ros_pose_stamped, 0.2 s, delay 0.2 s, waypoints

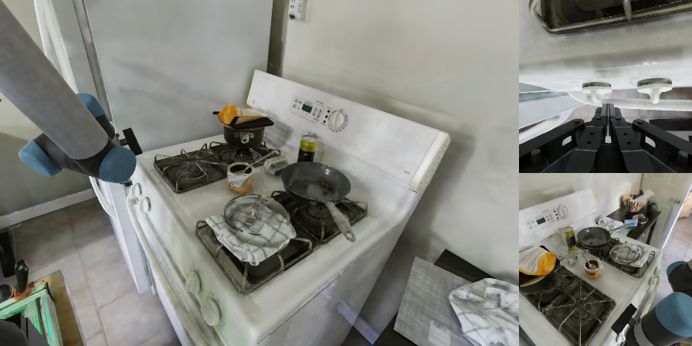R 327 399 9, 22 24 -95, -6 -96 -26, 1. Camera 221 -357 492, 55 64 -54, 78 -62 7
pose: {position: {x: 0.3268, y: 0.3987, z: 0.0086}, orientation: {x: -0.986, y: 0.044, z: -0.106, w: 0.125}}
gripper: {position: 0.0013}

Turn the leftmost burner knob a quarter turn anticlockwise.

pose: {position: {x: 0.3282, y: 0.3992, z: 0.0071}, orientation: {x: -0.986, y: 0.044, z: -0.106, w: 0.125}}
gripper: {position: 0.0004}
